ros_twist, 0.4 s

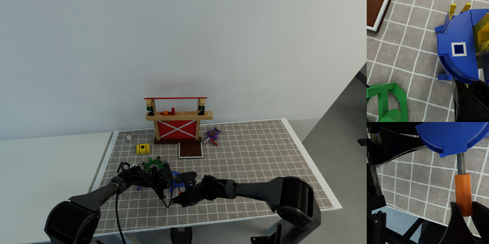R 178 28 72, 14 32 -94, 22 -93 -29, 16. L 260 99 55, 17 -47 -87, -96 -28 -3, 12. Camera -101 43 889, 67 -4 -75, -6 -100 0

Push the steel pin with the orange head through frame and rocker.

right_twist: {linear: {x: -0.025, y: -0.009, z: -0.002}, angular: {x: -0.02, y: 0.04, z: 0.01}}
right_gripper: {position: 0.000}
left_twist: {linear: {x: 0.007, y: 0.002, z: 0.000}, angular: {x: 0.00, y: -0.01, z: 0.02}}
left_gripper: {position: 0.000}
